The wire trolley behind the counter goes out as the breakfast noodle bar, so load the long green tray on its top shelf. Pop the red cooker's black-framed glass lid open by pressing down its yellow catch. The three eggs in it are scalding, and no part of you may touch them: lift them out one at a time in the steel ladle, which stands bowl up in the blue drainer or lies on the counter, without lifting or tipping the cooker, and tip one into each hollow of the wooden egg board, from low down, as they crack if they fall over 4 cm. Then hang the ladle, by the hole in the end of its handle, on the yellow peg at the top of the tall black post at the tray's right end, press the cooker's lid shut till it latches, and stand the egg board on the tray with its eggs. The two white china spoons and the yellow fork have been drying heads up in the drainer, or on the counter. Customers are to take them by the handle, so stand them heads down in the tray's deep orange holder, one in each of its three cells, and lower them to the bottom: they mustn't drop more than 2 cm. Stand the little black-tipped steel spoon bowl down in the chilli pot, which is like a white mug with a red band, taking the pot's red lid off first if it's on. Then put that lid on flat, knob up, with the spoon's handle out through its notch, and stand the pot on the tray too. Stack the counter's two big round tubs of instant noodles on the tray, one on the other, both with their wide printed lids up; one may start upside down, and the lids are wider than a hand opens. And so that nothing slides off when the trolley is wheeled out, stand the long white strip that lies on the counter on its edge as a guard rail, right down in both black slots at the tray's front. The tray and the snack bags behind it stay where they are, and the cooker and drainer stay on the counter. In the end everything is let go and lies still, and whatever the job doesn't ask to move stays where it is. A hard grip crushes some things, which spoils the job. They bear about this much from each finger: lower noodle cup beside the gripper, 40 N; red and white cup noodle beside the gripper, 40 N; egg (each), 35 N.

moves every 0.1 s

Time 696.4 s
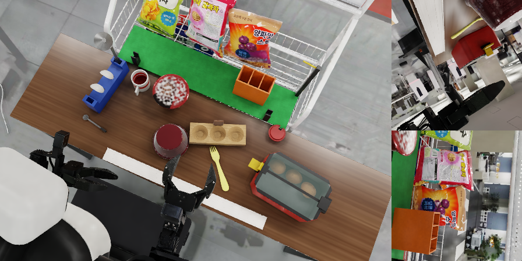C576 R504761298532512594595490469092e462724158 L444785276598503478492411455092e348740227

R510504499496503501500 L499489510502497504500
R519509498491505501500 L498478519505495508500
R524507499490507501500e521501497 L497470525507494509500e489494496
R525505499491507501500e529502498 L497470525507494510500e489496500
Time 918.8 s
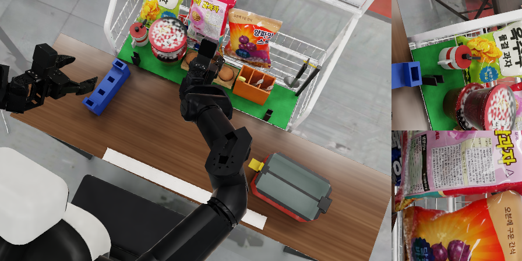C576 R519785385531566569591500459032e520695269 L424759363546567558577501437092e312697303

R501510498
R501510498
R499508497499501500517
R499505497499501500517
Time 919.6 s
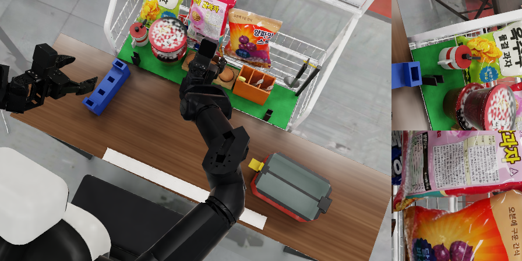C576 R519786386531566568591500459047e519696270 L424759363546567558577501437092e312697303

R500505497
R500504498
R500503498
R499502499
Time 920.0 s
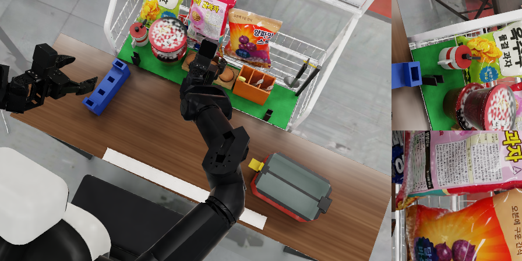C576 R519787385531567568591499459047e519696270 L424759363546567558577501437092e312697303

R499502499
hold
hold
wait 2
R494491487
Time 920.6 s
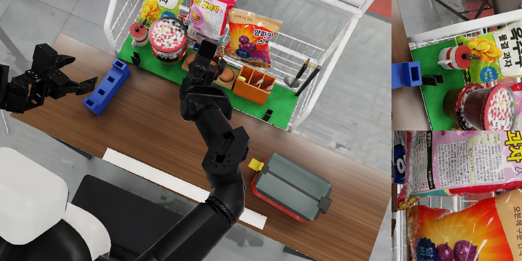C576 R519787385531567568591499459047e519696270 L424759363546567558577501437092e312697303

R488483474
R483480470
R480482471
R484487475
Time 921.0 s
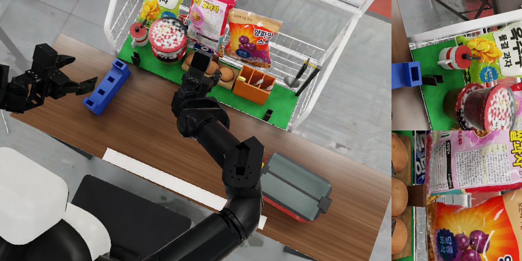C576 R514781372531567567591499458047e528692262 L424759363546567558577501437092e312697303

R487492473498496499500
R488495469494493497500
R491497473494494497500
R492499475493491496500
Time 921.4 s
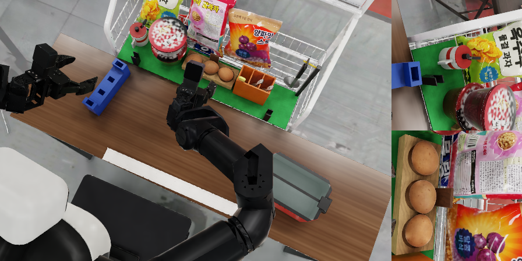C576 R510780362529571565593494465047e533688258 L424759363546567558577501437092e312697303

R494504470490488494500
R495505467488487493500
R493505467488487493500
R494505467488487494500
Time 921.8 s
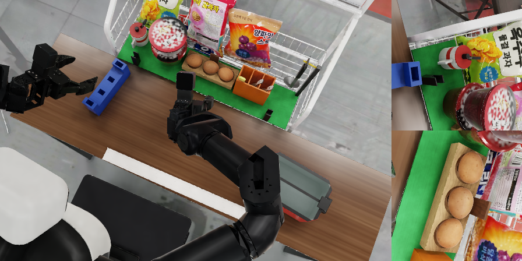C576 R506784346524579556597480487047e536681255 L424759363546567558577501437092e312697303

R494506467488486494500
R495505467489486494500
R494505467489486494500
R494505467489485495509
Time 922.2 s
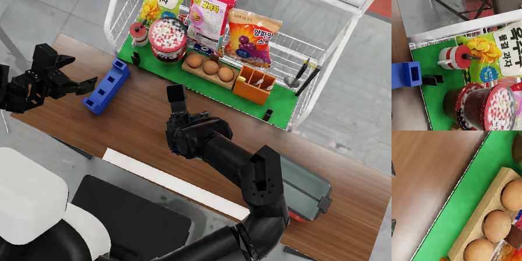C576 R504788332520587546595472511048e537676254 L424759363546567558577501437092e312697303

R493505468489485496509
R494505468489485497507
R494506468489484497500
R495506468490484497500
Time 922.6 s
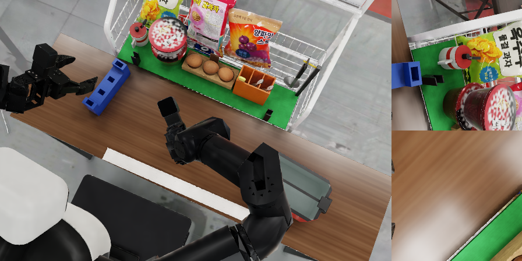C576 R501790319516592536590472533056e537672255 L424759363546567558577501437092e312697303

R494506467490484497500
R493506466490484498500
R493506467491483499500
R494506467491483500500
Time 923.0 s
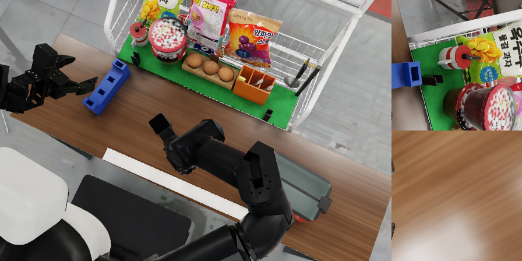C576 R498794303510597524577477560056e536669255 L424759363546567558577501437092e312697303

R493506466491483500500
R493506467491483500500
R493507466491483501500
R497503481495490501500
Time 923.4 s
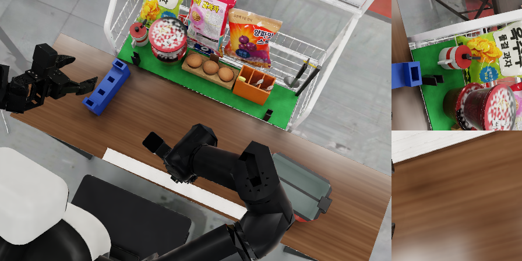C576 R495797290504599513561487578056e536667256 L424759363546567558577501437092e312697303

R497503483496492501500
R497503482496490501500
R496504478495489500500
R498501488497494500500
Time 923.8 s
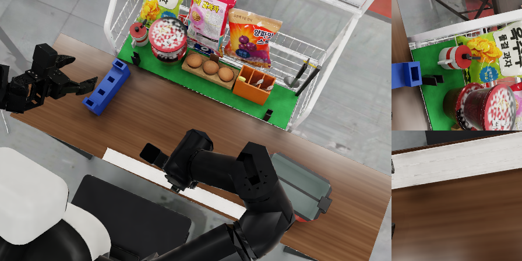C576 R494799282502600507551493586056e535667256 L424759363546567558577501437092e312697303

R498501492498495500500
R499501492498494500500
R498502490497494501500
R499501493498496501500
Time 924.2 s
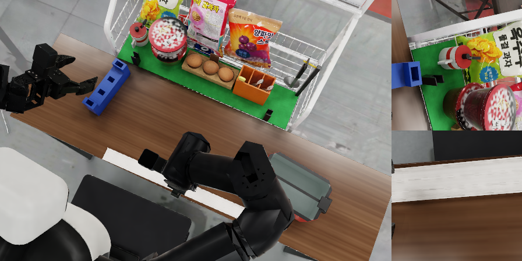C576 R493800278501600503545497589056e535667257 L424759363546567558577501437092e312697303

R499501495499497500500
R498500495499496500500
R498501494499496500500
R499501494499496500500
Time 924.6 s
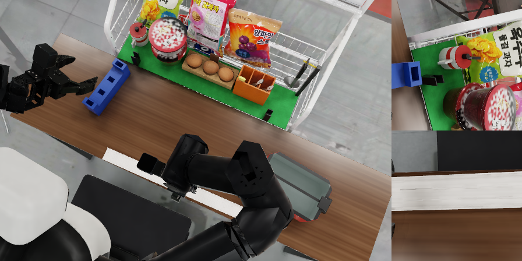C576 R493800276501600502541498591056e535666257 L424759363546567558577501437092e312697303

R499500497
hold
hold
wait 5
R500503500
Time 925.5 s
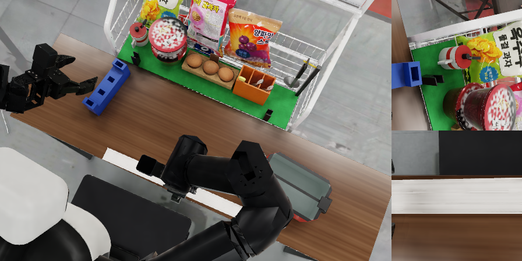C576 R492800275501600501539499592056e534666257 L424759363546567558577501437092e312697303

R500506499
R500507498
R500507498
R500508499
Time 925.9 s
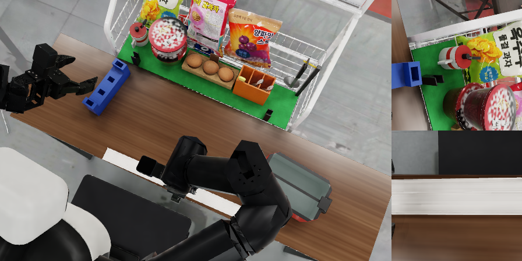C576 R492802275500600501539498592056e534668258 L424759363546567558577501437092e312697303

R500507498
R501506498
R501505499
R500506499
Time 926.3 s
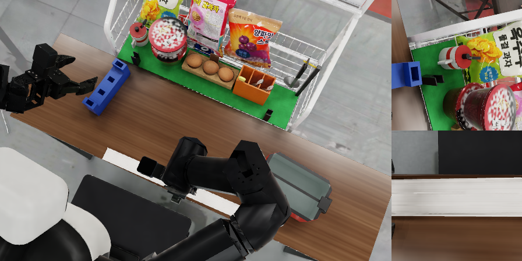C576 R492804275501600501539499592056e534669258 L424759363546567558577501437092e312697303

R500506500
R500505500
R500505499
R500505499
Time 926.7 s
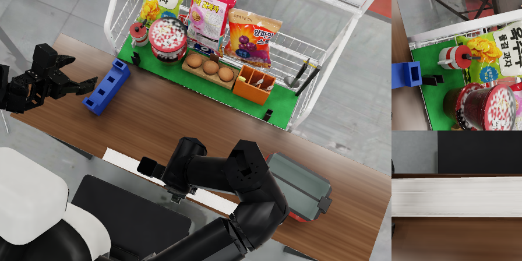C576 R492806275500600501539499592056e534670259 L424759363546567558577501437092e312697303

R500505499
R501506499
R500500500
hold
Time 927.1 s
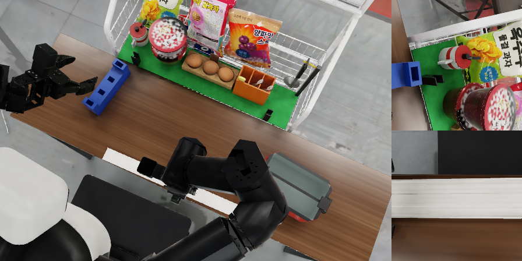C576 R492806274500600501539499592058e533671259 L424759363546567558577501437092e312697303

R500499500
hold
R500498499
R500497499
R501498500500500500463
R501499500500500500463
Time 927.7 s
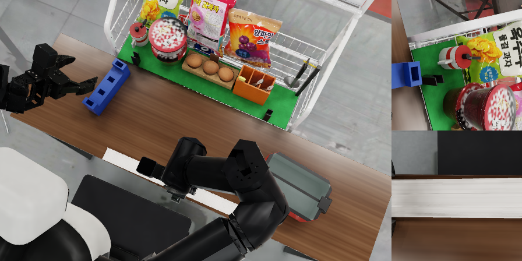C576 R492805274500600501538499592046e533670259 L424759363546567558577501437092e312697303

R501500499500500500471
R502499500500501500479
R501499499500501500479
R501499499500500500479
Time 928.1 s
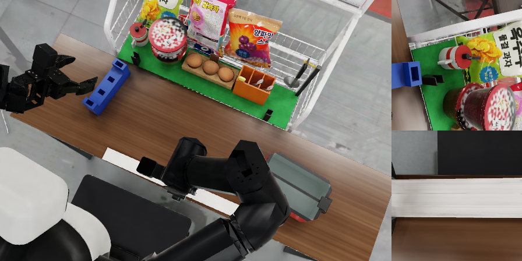C576 R492804275500600502538498592041e534669259 L424759363546567558577501437092e312697303

hold
hold
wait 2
R500486499
R500472500
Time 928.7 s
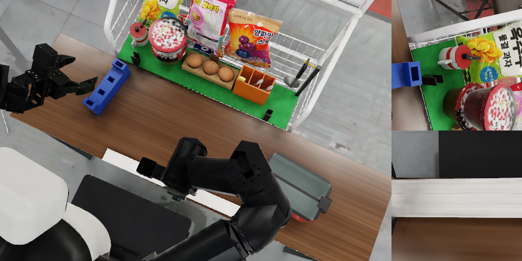C576 R492801274500600501538499592041e534667257 L424759363546567558577501437092e312697303

R500460504505500498490
R500455506509500496490
R499452505513500494490
R499450507516500493490
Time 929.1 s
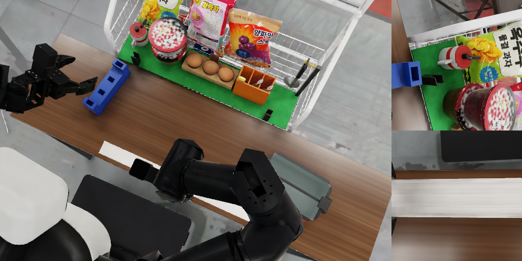C576 R493783276508598516539483590041e536656251 L424759363546567558577501437092e312697303

R499456511516499493490
R501463518517499493490
R503473526517499493490
R503480530516500493490
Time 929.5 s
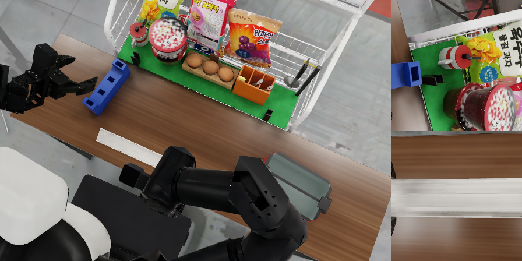C576 R495769285518590539535457583041e536650249 L424759363546567558577501437092e312697303

R502489520509500496490
R502496521508500497490
R505497532512500495490
R505499529510500495490
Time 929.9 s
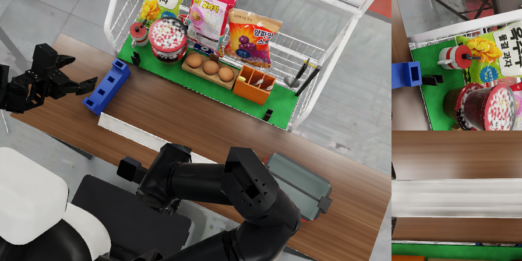C576 R496766296523582552532443576041e533651254 L424759363546567558577501437092e312697303

R505501528509500495490
R506501533511501495490
R505502532511501496490
R506503531511500495490
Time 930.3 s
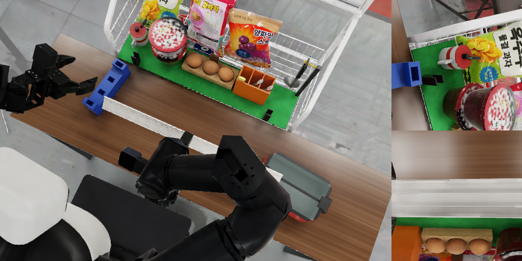C576 R498766309529571564527429565041e530655260 L424759363546567558577501437092e312697303

R506502534511500495490
R506502531510501495490
R506501532511501495490
R506502534511500495490
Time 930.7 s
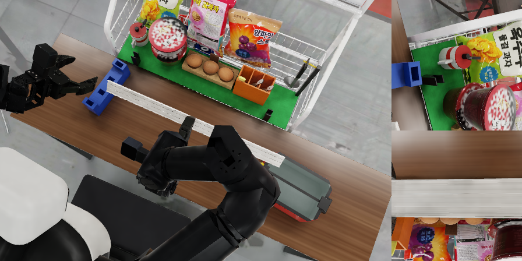C576 R500766323534557575522418553041e526661266 L424759363546567558577501437092e312697303

R506502532510500496490
R507502532511501495490
R507502534512501495490
R506503531510501495490
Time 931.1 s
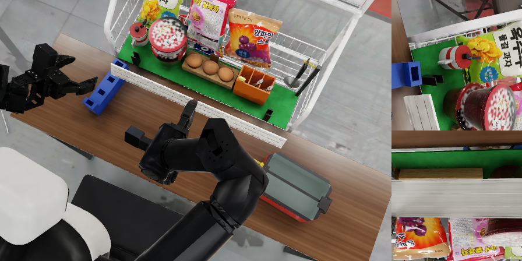C576 R503765336537542583516409539041e522668271 L424759363546567558577501437092e312697303

R507502532511501495490
R506503535513500495490
R507504529511500495490
R507509527511501494490
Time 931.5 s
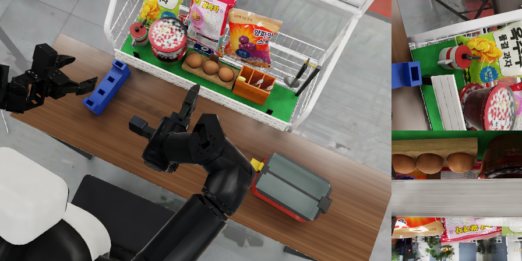C576 R505766348539527588510404525041e518675274 L424759363546567558577501437092e312697303

R506510527512501494490e492539502
R505512522510501496490e495539498
R505515512507501497490
R502515507506500497490
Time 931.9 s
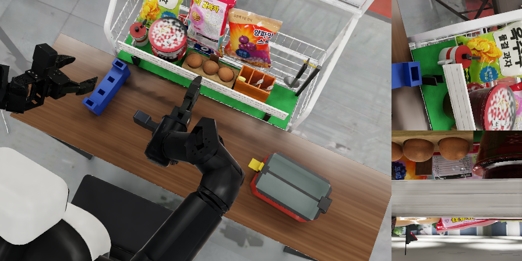C576 R507770357541510591503401510041e515690275 L424759363546567558577501437092e312697303

R500515504505500498490
R501513502504501498490e500528491
R501510502504501499490e502527488
R503511500503501500490
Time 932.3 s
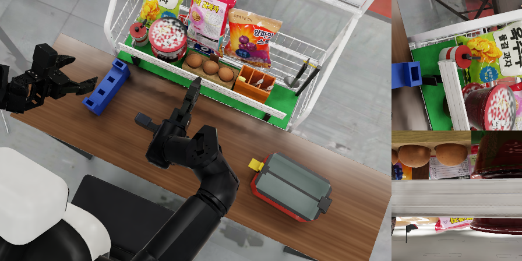C576 R507774358541504591501400504041e514699272 L424759363546567558577501437092e312697303

R501509502502500499490
R501508502502501499490
R500508502503500499490e499521490
R500505501e503520487
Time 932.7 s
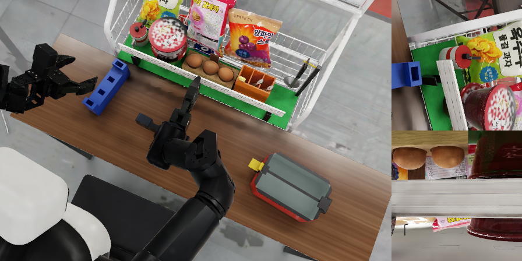C576 R507776360540500592499400500041e513704271 L424759363546567558577501437092e312697303

R503505497
hold
hold
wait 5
R501502502
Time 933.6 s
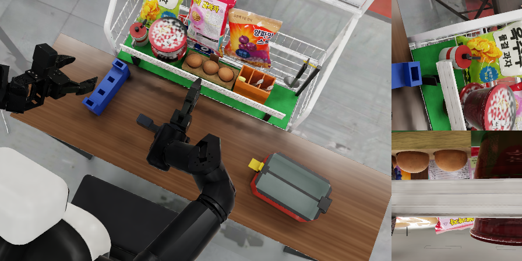C576 R507777359541500591499400500041e513707269 L424759363546567558577501437092e312697303

R502504504
R501504504
R499505502e502511491
R499507501e502514489
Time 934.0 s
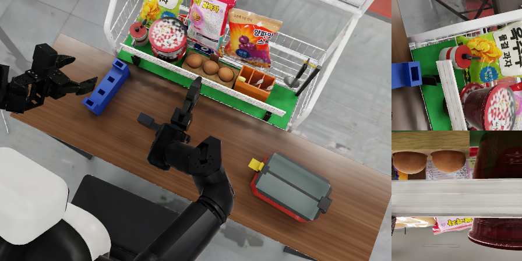C576 R507779361540499592499400500041e513709268 L424759363546567558577501437092e312697303

R501509498
R500507500
R500507501
R498506500e501511491
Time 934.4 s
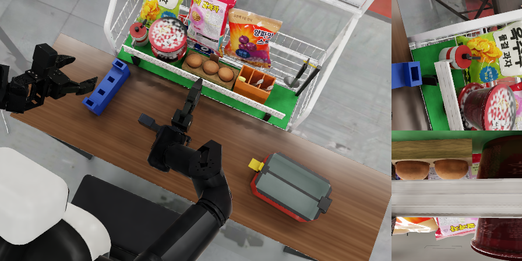C576 R508781361541499591499400500041e512712266 L424759363546567558577501437092e312697303

R499506500e502512489
R501509498
R500507500
R499506500
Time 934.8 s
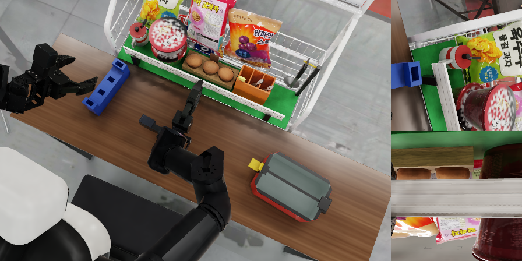C576 R508784360541500591499400500041e512716263 L424759363546567558577501437092e312697303

R498507501
R498507500e499510491
R499505500e500511490
R501506498
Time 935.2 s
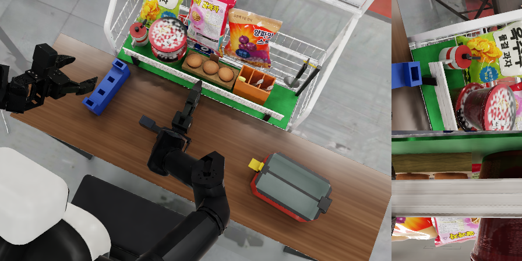C576 R508786360541499591499400500041e511719261 L424759363546567558577501437092e312697303

R499505500
R499505501
R498505501
R498506500e499508493
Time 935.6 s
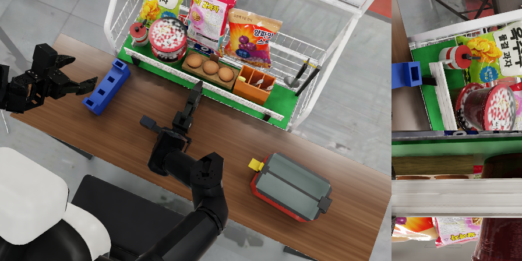C576 R508787361541499591498400499041e510720260 L424759363546567558577501437092e312697303

R498507499e499509491
R500509497
R500500500500500500490
hold
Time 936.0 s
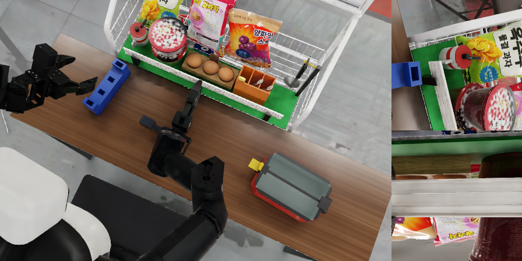C576 R508787361540497591498400498041e510722259 L424759363546567558577501437092e312697303

hold
hold
hold
R500501500500500500514
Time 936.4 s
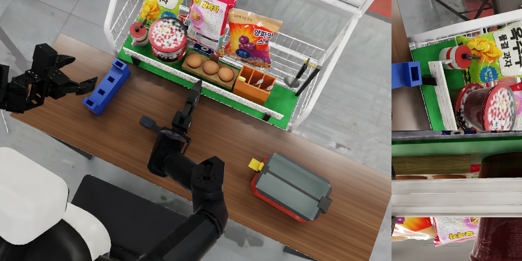C576 R508787361540498591498400498042e510722259 L424759363546567558577501437092e312697303

R500500500500500500513
R495499489500500500511
R489499477500500500505
R484491468e514507478
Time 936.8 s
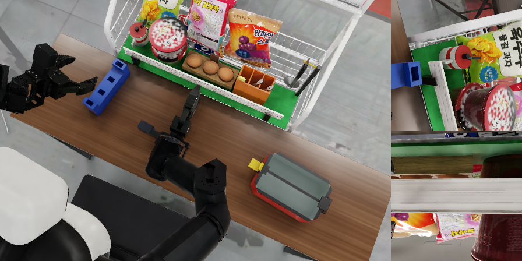C576 R506786357541497591497400498053e512722257 L424759363546567558577501437092e312697303

R481483465e517508473
R480474464
R479471464
R487482479
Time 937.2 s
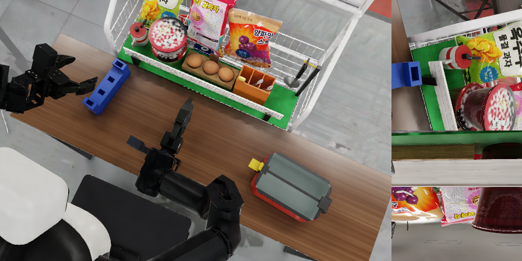C576 R499777341541498591497400499053e519724247 L424759363546567558577501437092e312697303

R493494494e501505491
Re499505494
hold
hold
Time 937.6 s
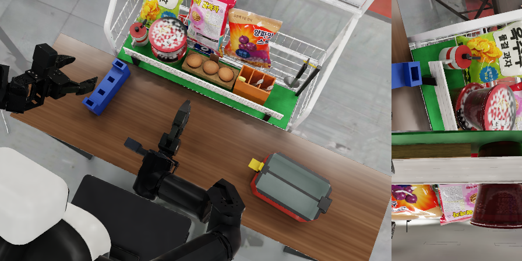C576 R498776341540498591498400499053e519725245 L424759363546567558577501437092e312697303

hold
hold
hold
hold
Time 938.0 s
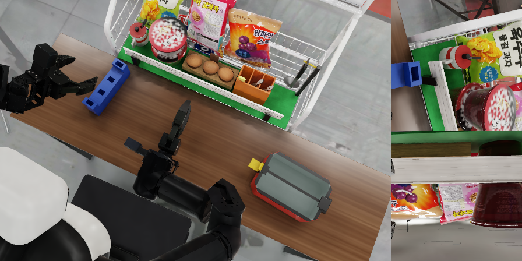C576 R498776341540498591498400498053e519725245 L424759363546567558577501437092e312697303

hold
hold
hold
hold
